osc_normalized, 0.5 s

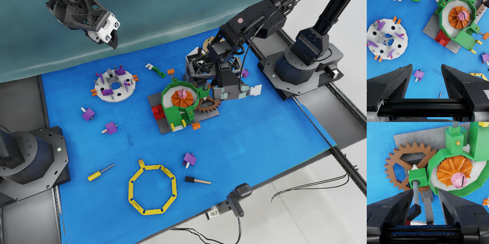R -1 -92 140, 15 8 -99, 15 98 10, 36. L 88 142 309, 11 -35 -93, -85 -52 10, 40. Camera -331 135 646, 42 -20 -89, -39 -92 2

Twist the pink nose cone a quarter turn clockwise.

[-0.028, -0.134, -0.101, -0.048, -0.105, 0.566, 0.22, -0.029, -0.200, -0.092, 0.039, 0.224, 0.510, -0.26]
